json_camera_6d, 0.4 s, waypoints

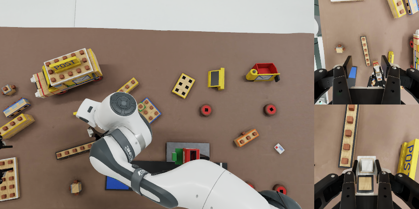R -250 105 795, -48 32 82, -39 -91 13, 31. L -412 148 560, -2 16 99, -12 -98 16, 57. Camera 878, 2 -15 -99
{"right": {"position": [-0.250, 0.105, 0.795], "rotation": [-0.786, 0.252, -0.564, -0.385, -0.914, 0.128], "gripper": 0.031}, "left": {"position": [-0.412, 0.148, 0.560], "rotation": [-0.992, 0.117, -0.040, -0.122, -0.980, 0.159], "gripper": 0.057}}

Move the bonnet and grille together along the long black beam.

{"right": {"position": [-0.249, 0.107, 0.796], "rotation": [-0.788, 0.251, -0.562, -0.384, -0.914, 0.129], "gripper": 0.000}, "left": {"position": [-0.412, 0.148, 0.560], "rotation": [-0.992, 0.117, -0.038, -0.121, -0.980, 0.156], "gripper": 0.057}}
